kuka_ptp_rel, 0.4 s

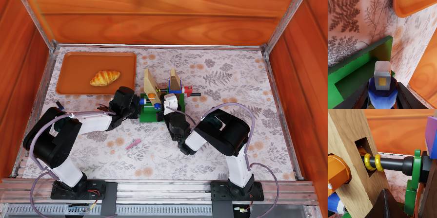R joints 51 117 36 78 30 3, 362 -8 118, 94 35 -5, 35 -94 -2, 0. L joints -32 96 41 14 -4 -114, 369 95 69, 68 -34 -65, 70 4 71, 27. Camera -146 5 957, 48 -2 -88, 0 -100 3

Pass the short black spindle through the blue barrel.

R: PTP_REL {A1 0.04, A2 0.07, A3 0.19, A4 -0.10, A5 0.05, A6 -0.03}
L: PTP_REL {A1 0.91, A2 0.78, A3 6.73, A4 -11.56, A5 3.78, A6 -1.90}
L: GRIP(0.0)
